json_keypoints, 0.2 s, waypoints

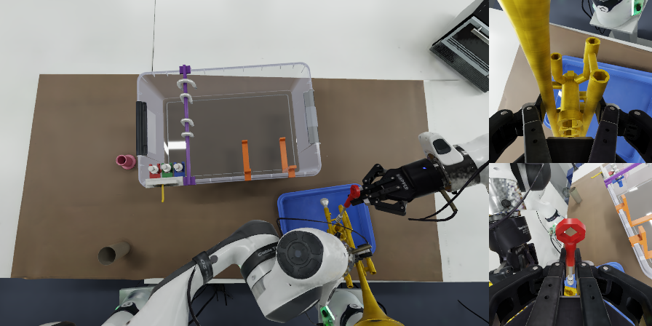R 449 -267 339, -35 84 -43, 84 7 -54, 12. L 293 -277 263, -23 -57 -79, -38 80 -47, 57. Camera 460 4 891, 13 -1 -99, 1 -100 1
{"right": {"points": [490.7, -367.1, 390.6, 435.5, -268.0, 348.1, 462.4, -265.7, 330.6]}, "left": {"points": [319.8, -208.1, 357.8, 278.0, -245.8, 245.1, 307.5, -307.2, 281.0]}}

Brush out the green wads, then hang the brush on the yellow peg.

{"right": {"points": [490.8, -367.1, 390.5, 440.7, -267.5, 344.9, 457.5, -266.1, 334.0]}, "left": {"points": [325.6, -223.8, 329.5, 294.9, -263.6, 219.0, 300.4, -295.5, 234.9]}}
